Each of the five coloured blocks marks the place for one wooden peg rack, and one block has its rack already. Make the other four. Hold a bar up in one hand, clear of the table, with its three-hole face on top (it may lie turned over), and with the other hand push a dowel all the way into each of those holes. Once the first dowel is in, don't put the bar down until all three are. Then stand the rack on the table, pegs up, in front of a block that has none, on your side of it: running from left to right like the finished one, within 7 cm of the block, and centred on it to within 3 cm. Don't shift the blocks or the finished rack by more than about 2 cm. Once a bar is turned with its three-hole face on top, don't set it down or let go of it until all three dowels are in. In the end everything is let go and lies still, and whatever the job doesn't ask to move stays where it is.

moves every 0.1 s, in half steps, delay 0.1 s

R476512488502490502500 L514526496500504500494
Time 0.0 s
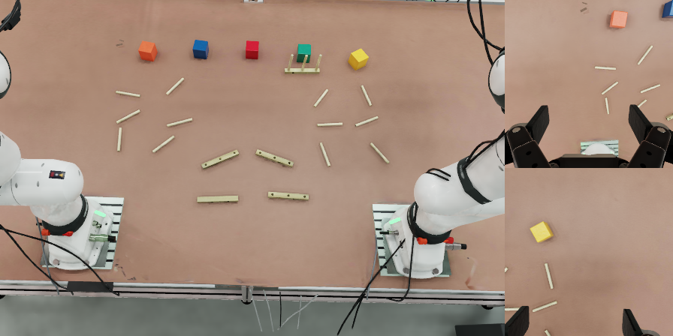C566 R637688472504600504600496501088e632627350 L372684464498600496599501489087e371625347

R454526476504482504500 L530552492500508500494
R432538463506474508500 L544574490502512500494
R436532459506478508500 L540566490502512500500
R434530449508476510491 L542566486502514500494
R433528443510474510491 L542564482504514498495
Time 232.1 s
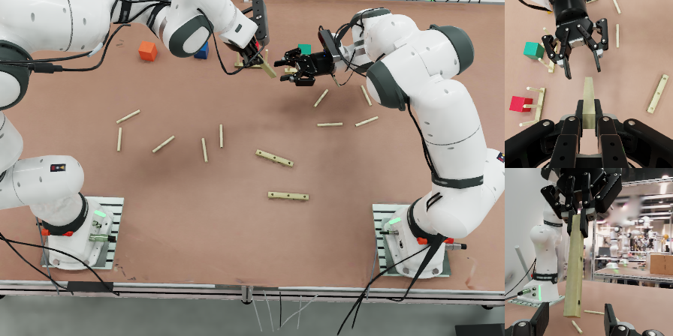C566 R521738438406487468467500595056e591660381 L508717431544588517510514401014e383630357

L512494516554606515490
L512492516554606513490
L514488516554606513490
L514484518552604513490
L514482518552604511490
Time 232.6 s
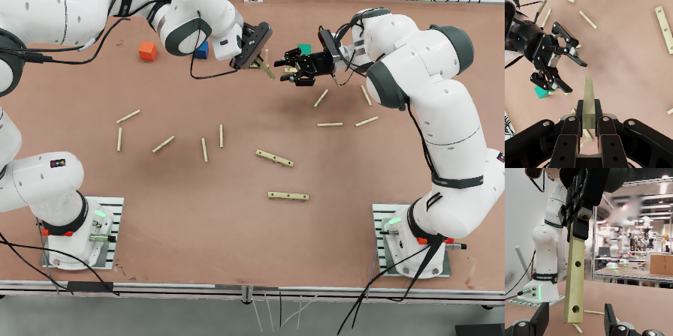C566 R521738438406487468467500595056e591660381 L507719431544588518438544435014e379632364

L516480518536574504490
L516478520520542498490
L514476520508518494490
L514476520504508494490
L512474518502504494490
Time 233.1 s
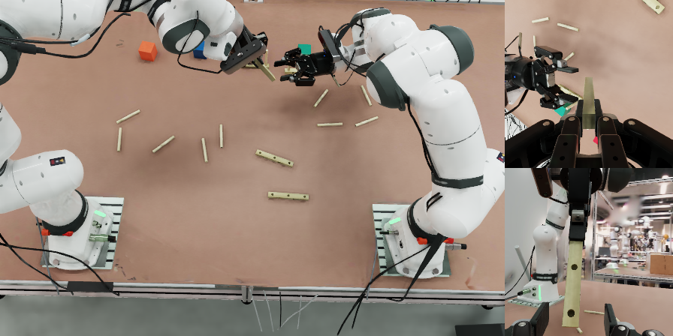C566 R521738438406487468467500595056e591660381 L507720431545588517417548471014e376634369

L512474520502502494490
L512476520502502492490
L510476522502502492490
L510478522500502492490
L510478522500502492490
L512478520500502492490
L512478520500502492490
L512476520500502492490
L512476520500502492490
L512476520500502492490
L512476520500502492490
L512478520500502492490
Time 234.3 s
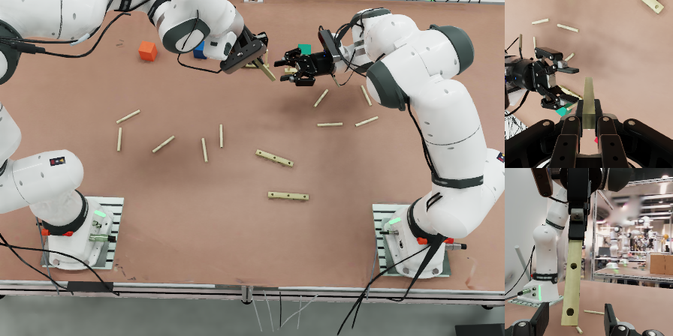C566 R521738438406487468467500595056e591660381 L507720431545588517417548472014e376634370

L510482518500500494490
L506490512
L504496506
L504498502
L504498502
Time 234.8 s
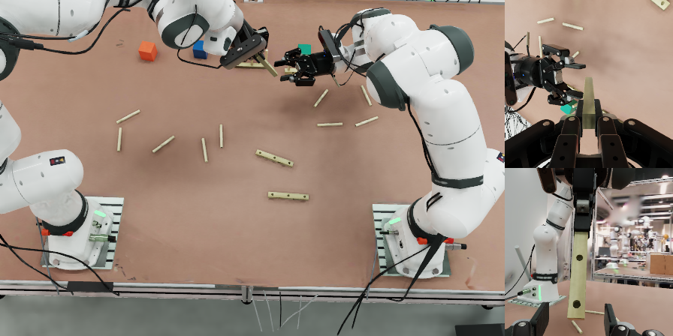C566 R521738438406487468467500595056e591660381 L508717434546587517417549473014e375635372

L504498502
L502498504
L502498504
L502498504
R494502496500500500476 L502498504
R490504492500500500476 L502498504
R488504492500500500478 L502498502
R490502492500500500493
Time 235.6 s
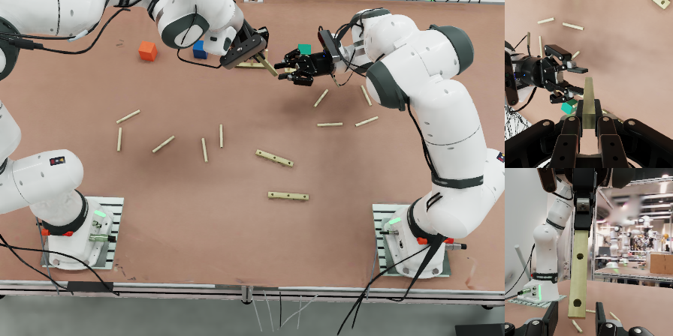C566 R521739438406487468467500595035e590660381 L508717434547587517417550473014e374636372

R492500496
R496498500
R496498500
hold
hold
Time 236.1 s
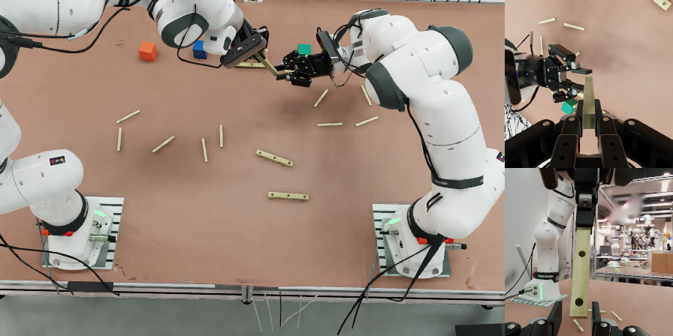C566 R520739437406488467467501594032e590660381 L509717434547587517418550473014e374636373

hold
hold
hold
hold
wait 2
R500498502
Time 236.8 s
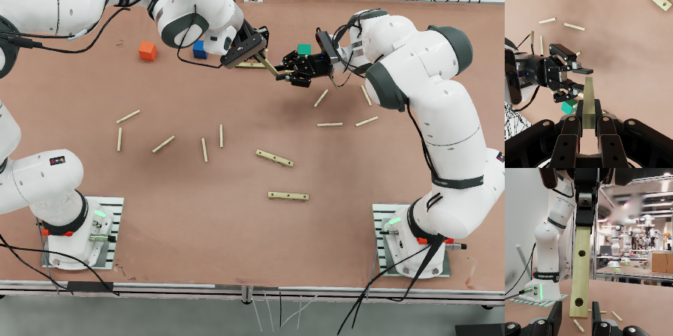C566 R520739437406488467467501594032e590660381 L509717434547587517418550472014e374636373

R502498504
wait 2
R500500502502502502468
R500500502502502502468
R502500502502500502470
R502500500502500500483
R502500500502500500483
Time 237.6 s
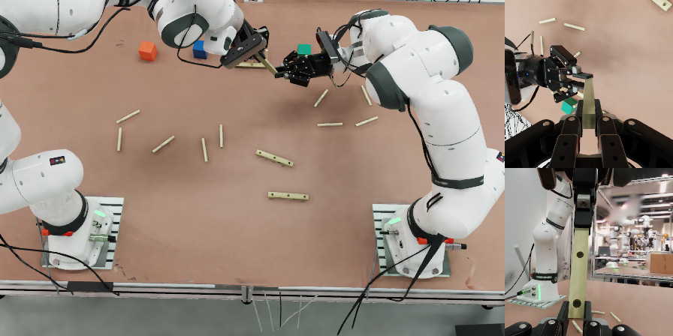C566 R520739437406487468468500595017e590660381 L509717434547587517418550472014e374636373

R502500500502500500483
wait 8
L500500500500500500525
L500500500500500500525
L500500500500500500525
L500500500500500500518
L500498500500500500506
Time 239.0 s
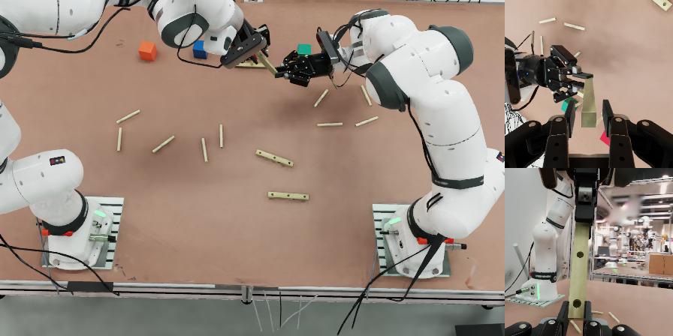C566 R520739437406487468468499595017e590660381 L509717434547587517418550472037e374636373

L498498500
L488476496
L476454492
L464440490
L454436488
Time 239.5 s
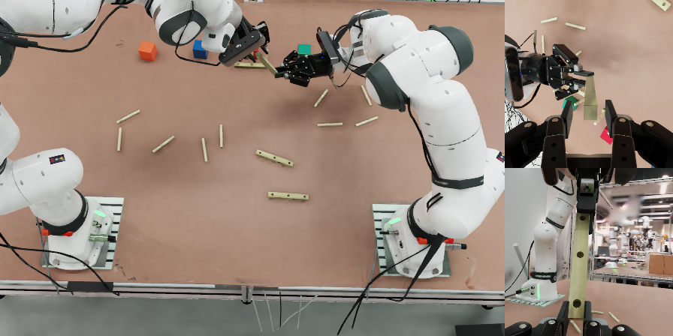C566 R520739437406487468468499595017e590659380 L507713434547586517418550472040e372635372

R504498496504496486490 L440458495
R510494494508494474490e494466462 L428480501
R510490494512494464490 L420510513
R506484492514494462490 L416528521498506500500
R500484488514494466490 L426536519496506498500
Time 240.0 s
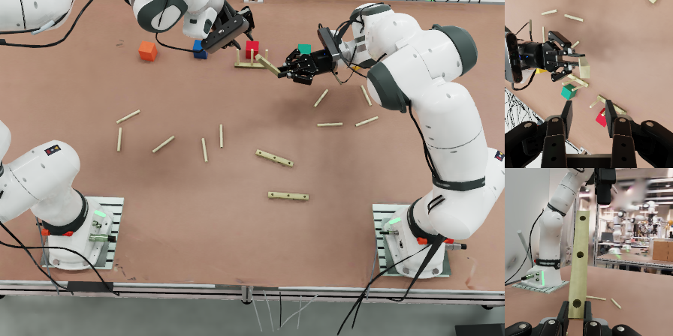C566 R522739438406499466466498594017e590656378 L495705437546587520418550471040e362633368

R500488484512494468490 L432536517496508496500
R504494486510494470490 L440532513496508494500
R504498488510496472490 L448526511498508494500
R504498490508496478490 L460520508498508494500
R504496490510496472490 L480512500500508494500
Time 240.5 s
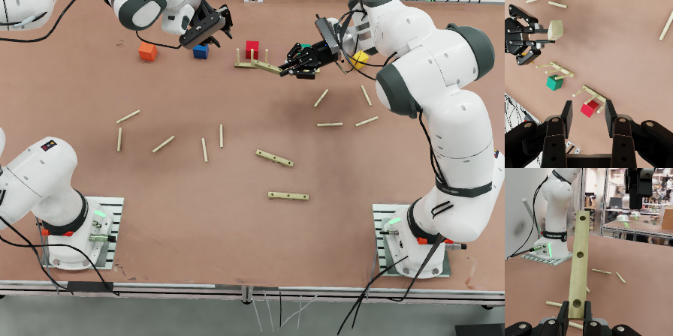C566 R524737437409520464463497593017e591648369 L481711444545588518418548469040e354635368

R506494488512494464490 L496508492502508496500
R508490488516492456490 L506504486502508496500
R506482486518492454490 L508504486502508496500
R504478486520492456490 L506504486502508496500
R504478488520492456490 L506504488502506496500
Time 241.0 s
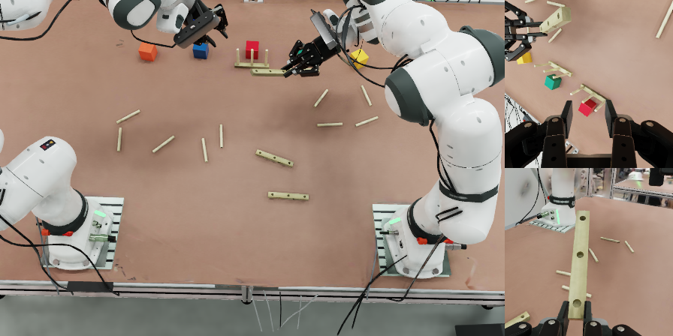C566 R527737436418545464458498591017e593642361 L479711445546587517418549469040e351636368

R506482488518492456490 L504504490502506496500
R506484488518492456490 L504504490502506496500
R502486492514494470490 L504504490502506496500
R500484494514494470490 L504504490502506496500
R504484496516494466490 L504504490502506496500
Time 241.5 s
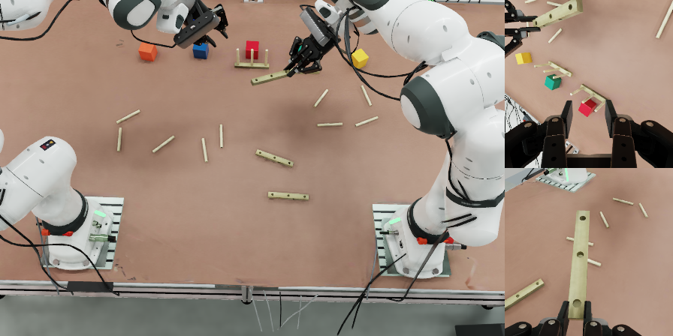C566 R530735434435568467454499589017e596636351 L479712445546587517418549470040e351636368

R502484498514494472490 L504504490502506498500
R490480498510496482490 L502502494
R486480500506498492490 L502502496
R490484504
R492486504
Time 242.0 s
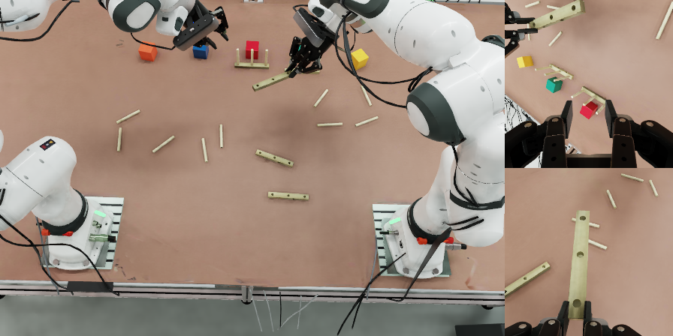C566 R531735433445577470452501588017e597634348 L479712443547587517418550472040e351636368

R490486502
R488486502
R488486500
R488486500
R488486500
R488486500
R488486500
R488486502
R490486502
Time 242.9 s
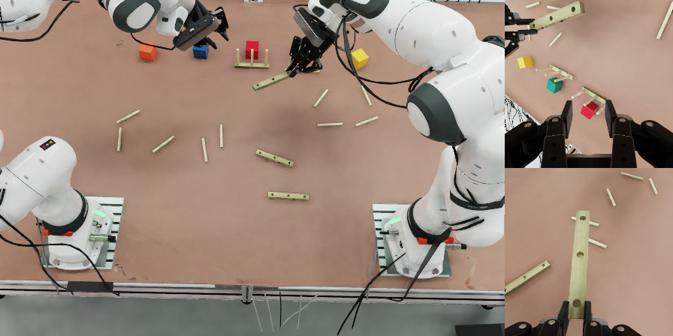C566 R531734433445578470452500588017e597634347 L479712443547587517418550472040e351636368

R494490504
R496492504
R498494506
R498494504
R498494504
R498494504
R496494504
R496494504
R496496504
R498496504
R498496502
R498498502
R498496502
R498496502
R498496502
R498496502
R498496502
R498498502
hold
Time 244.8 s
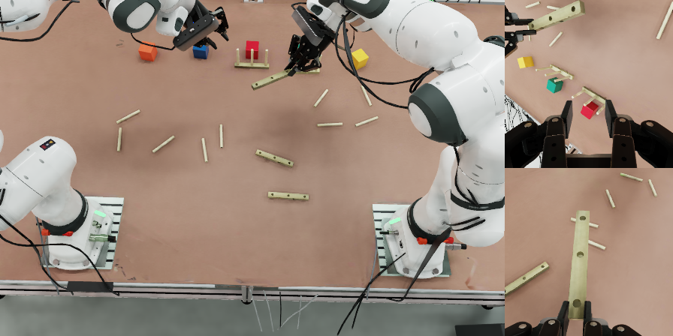C566 R530733433445578470452500588017e598634347 L479712443547587517418550472040e351636369

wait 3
L500508498e502500502
L502530488494496504500e510498502
L500562474486490508500e522498504
L500602456478482514500e540494506
L497638438472474520500e560490507
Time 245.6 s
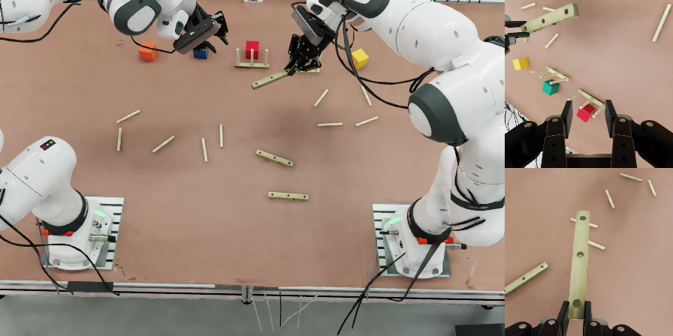C566 R530733434445578471452500588017e598634347 L478717441545588514417547470040e351636369

L489662424468464526500e578484501
L473674418468456534500e596478489
L451676420470446540500e610470471
L427668423474436544500e618462453
L405652433482428548500e623456433
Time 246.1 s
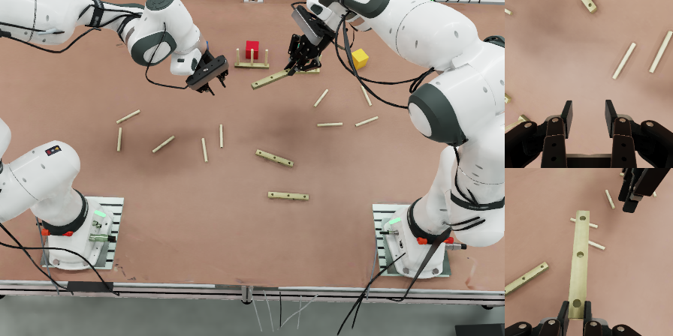C566 R530733434445578471452500588017e598634347 L474749424529596498419524446040e360637373

L383628445490422550500e619452415
L370600457498416548500e611450399
L362568469506410546500e599448383
L362536481514406540500e583448371
L366506489520402534500e565450361
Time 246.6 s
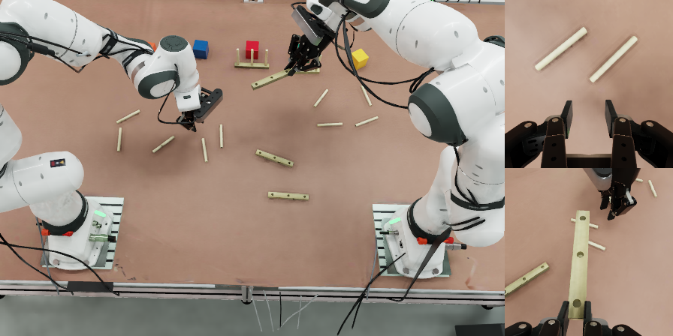C566 R530733433445578470452500588017e598634347 L454777409503600491449493414040e376633368

L378480495524402526500e545452354
L390460495526402520500e525454352
L406446495526404512500e505458354
L424438491526406504500e485464360
L442436485524410496500e469468370
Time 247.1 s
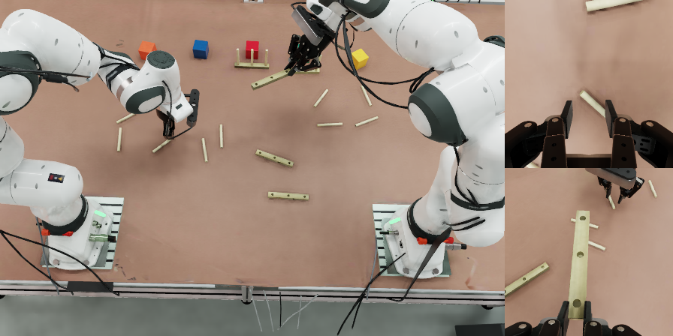C566 R530733433445578470452500588017e598634347 L432781405489599495505496400040e384628352

L456438482520414490500e455474380
L470440476516420486500e445478393
L484442472512428484500e437482405
L494448472510436482500e435486417
L502452472508446482500e437490429
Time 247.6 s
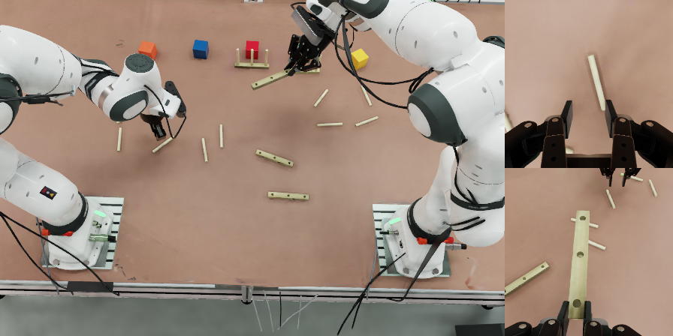C566 R530733433446578470452500588017e597634347 L423776401491600498550503414040e380624339

L508458476506456482500e443492439
L512462482504468484500e450494450
L514464490504478486500e460496458
L516466496504484488500
L518468498504488488500
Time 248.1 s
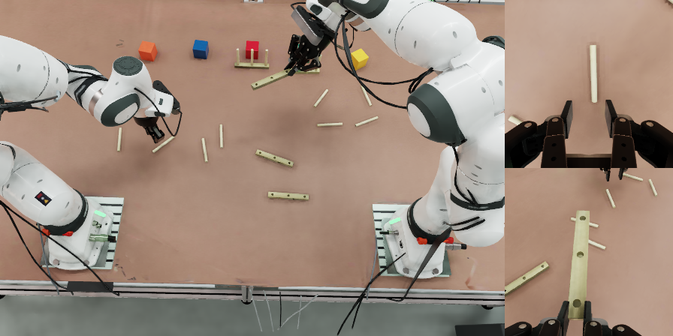C566 R530733434446579470452500588017e597634347 L421774397495600498565502424040e375624334

L518470500504488490500
L518470500504490490500
L518470500504490490500
L518470500504490490500
L518470500504490490500
L518470500504490490500
L518470500504490490500
L518470500504490490500
L516472500504492490500
L510476500504494494500
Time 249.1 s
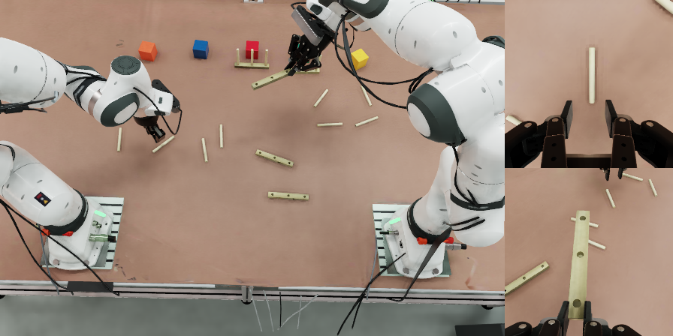C566 R530733434446579470452500588017e597634347 L423773397497600499568501426040e374623333

L504484500
L502492500
L502496500
hold
L502496502
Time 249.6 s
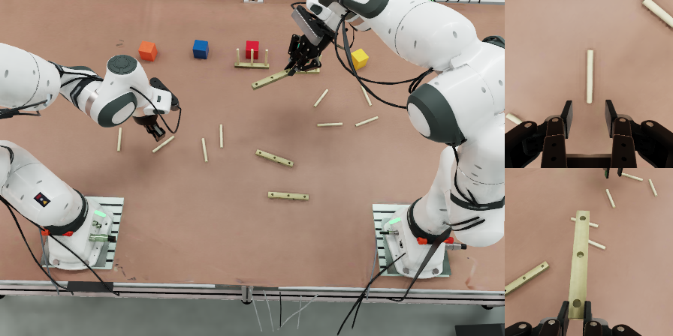C566 R530733434446579470452500588017e597634347 L424771397499600500569501428040e372623330

L502496502
L502496502
L502496502
L502496502
L502496502
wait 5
L502524502
L502548502498502500500
L502572504
L504586506498504500500
L502580506
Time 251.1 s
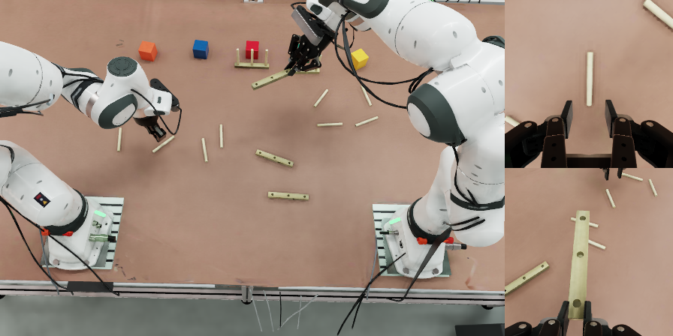C566 R530733434446579470452500588017e597634347 L424773397500600501569501428040e373623332

L502574506
L502564508
L504552512
L506546512
L506542512
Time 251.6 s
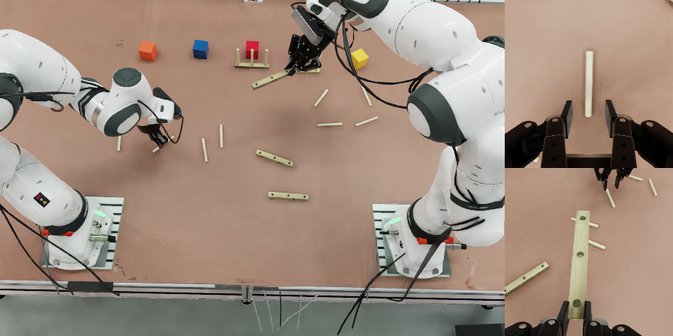C566 R530733434446579470452500588017e597634347 L424783396499600500569501428040e381625341

L506540512
L504538510
L504536510
L504532510
L504530510
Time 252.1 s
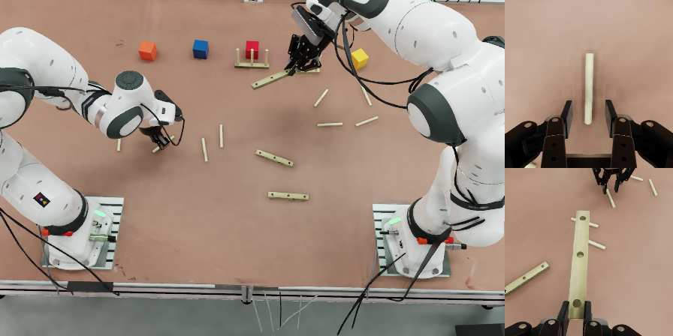C566 R530733434446579470452500588017e597634347 L424786397499600500569501428040e384626345

L504528510
L502526510
L502524508
L502524508
L502524508
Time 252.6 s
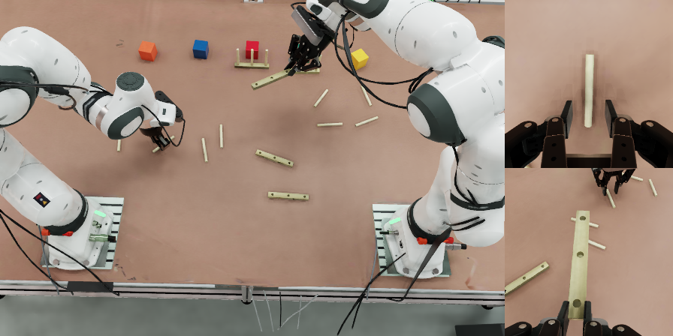C566 R530733434446579470452500588017e597634347 L424787397499600500569500428040e385627347

L502524508
L502524508
L502522508
L502522510
L504520510
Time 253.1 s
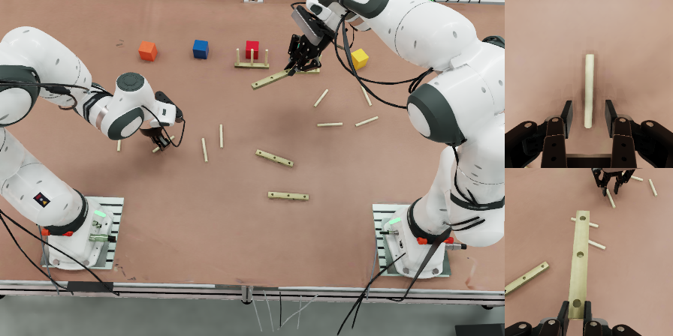C566 R530733434446578470452500588017e597634347 L424788397499600500569500428040e385627347

L504520510
L502520508
L502520508
L502522508
L502522508
L502522508
L502520508
L502520508
L502520506
L500516506
L500514506
L500512506
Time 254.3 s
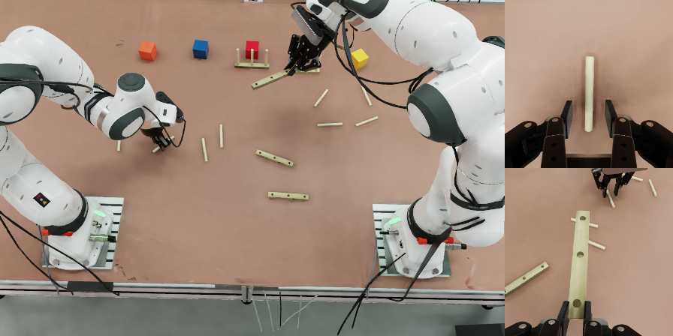C566 R530733434446578470452500588017e597634347 L424789397499600500569500428040e386627348

L500512506
L500512506
L500512504
L500510502
L500506502
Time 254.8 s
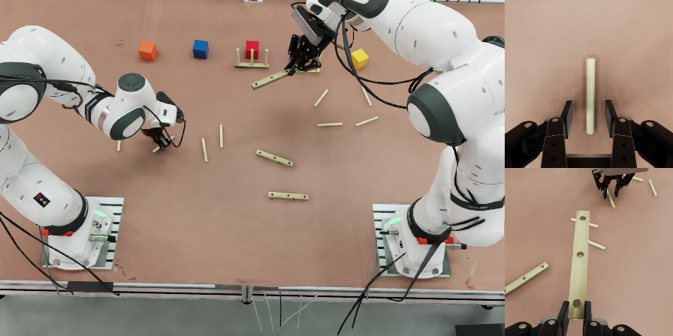C566 R530733434446578470452500588017e597634347 L424790398499600500568500427040e387628349

hold
hold
hold
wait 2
L500500500500500500460
L500500500500500500460
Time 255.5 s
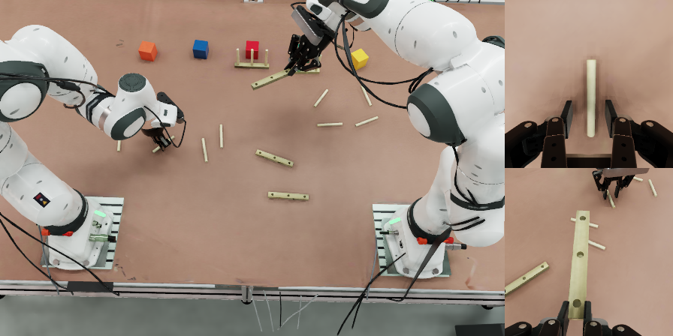C566 R530733434446578470452500588017e597634347 L424790398499600500568500427040e388628350

L500500498500500500460
L500500498500500500475
L500500498500500500490
L500500500500500500492
L500500500500500500492
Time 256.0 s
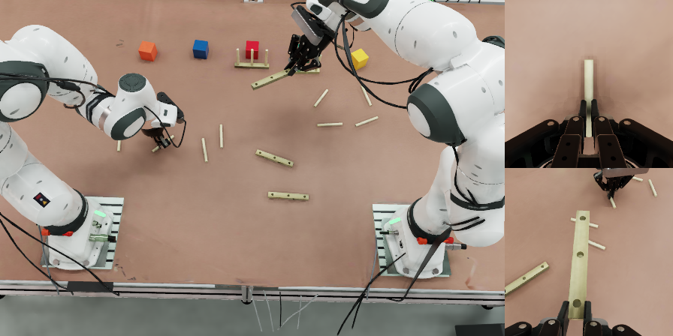C566 R530733434446578470452500588017e597634347 L424790398499600500568500427008e387628350

L500500500500500500492
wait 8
L502470500
L504440500498498500492
L506414500
L516394504488490498492
L528384506480484496492
L524408504482486496492
L534418510474482496492
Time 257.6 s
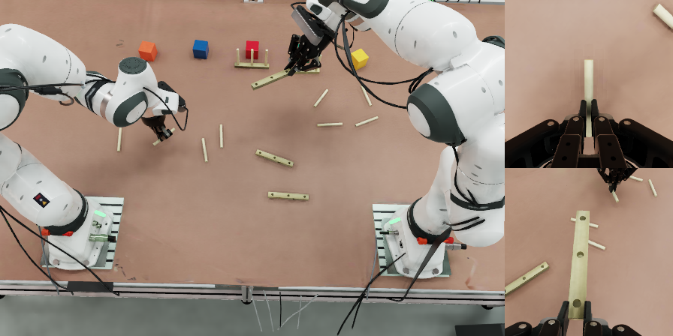C566 R530733434446578470452500588017e597634347 L428779400500600494572495430008e381625343

L540426512468478498492
L530446508474482498492
L540444516470480498492
L546444518466476498492
L534460514472482500492
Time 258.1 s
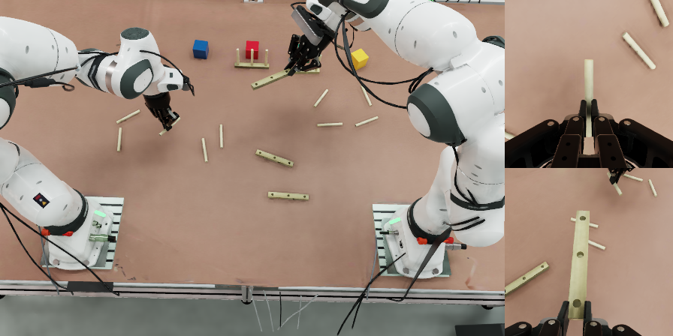C566 R530733434446578470452500588017e597634347 L435766402506597478579482441008e379625341

L540454524468478502492
L544450526464474502492
L552440529458468502492
L556432537454466502492
L536452530466474504492
